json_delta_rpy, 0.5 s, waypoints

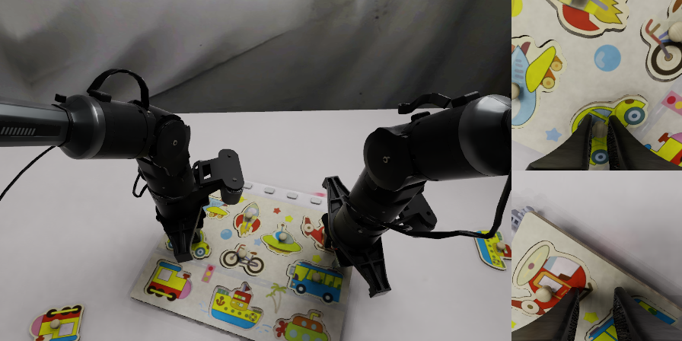R 304 -142 42, 20 14 -97, -94 -25 -23, 26. L 343 77 41, 10 -6 -99, -98 -20 -9, 11. Camera 6 -37 477, 74 3 -67, 1 -100 -3

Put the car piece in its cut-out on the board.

{"right": {"position": {"x": 0.0, "y": 0.0, "z": -2.0}, "rotation": {"roll": 0.6, "pitch": -0.2, "yaw": -0.3}}, "left": {"position": {"x": 0.0, "y": 0.0, "z": -2.0}, "rotation": {"roll": 0.4, "pitch": 0.0, "yaw": -0.7}, "grip": 0.26}}
